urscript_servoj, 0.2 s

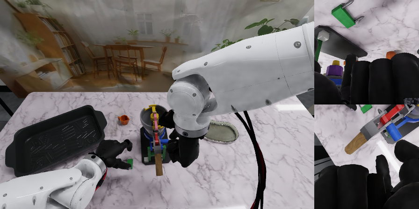R joints 36 -72 -49 -108 -141 3 -62, 368 -66 229, 64 30 -71, 70 15 70, 23, tips -16 -131 185, -1 -166 193, -24 -135 99, -2 -129 88, 10 -129 84. L joints 52 -33 -3 -111 25 38 12, 393 109 73, 2 -57 -82, 100 8 -4, 53, tips -29 121 202, -14 186 197, -23 135 90, -9 132 79, 7 126 76. Camera 96 -11 705, 68 0 -73, 0 -100 1
servoj([0.6369, -1.2585, -0.8632, -1.8864, -2.4670, 0.0522, -1.0875]) # right
rq_move(192) # right
set_thumb([-0.016, -0.131, 0.185]) # right
set_index([-0.001, -0.166, 0.193]) # right
set_middle([-0.024, -0.135, 0.099]) # right
set_ring([-0.002, -0.129, 0.088]) # right
set_little([0.010, -0.129, 0.084]) # right
servoj([0.9154, -0.5753, -0.0448, -1.9295, 0.4281, 0.6550, 0.2066]) # left
rq_move(110) # left
set_thumb([-0.029, 0.121, 0.202]) # left
set_index([-0.014, 0.186, 0.197]) # left
set_middle([-0.023, 0.135, 0.090]) # left
set_ring([-0.009, 0.132, 0.079]) # left
set_little([0.007, 0.126, 0.076]) # left

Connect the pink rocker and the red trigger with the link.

rq_move(184) # right
set_thumb([-0.016, -0.132, 0.185]) # right
servoj([0.8925, -0.5901, -0.0227, -1.9241, 0.5131, 0.7016, 0.1245]) # left
rq_move(99) # left
set_thumb([-0.029, 0.122, 0.202]) # left
set_index([-0.014, 0.185, 0.197]) # left
